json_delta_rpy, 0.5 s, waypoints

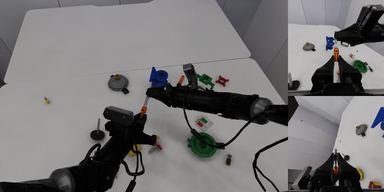R 379 -19 216, 48 85 -23, 27 -39 -88, 7. L 316 20 180, 78 -51 -35, -48 -86 17, 9. Camera 14 44 688, 60 -6 -80, -10 -99 0

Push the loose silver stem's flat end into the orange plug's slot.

{"right": {"position": {"x": -5.0, "y": 1.6, "z": -3.1}, "rotation": {"roll": 0.2, "pitch": -0.2, "yaw": 0.5}, "grip": 0.00}, "left": {"position": {"x": 0.5, "y": -0.2, "z": 0.9}, "rotation": {"roll": -0.1, "pitch": 0.0, "yaw": -0.1}, "grip": 0.00}}
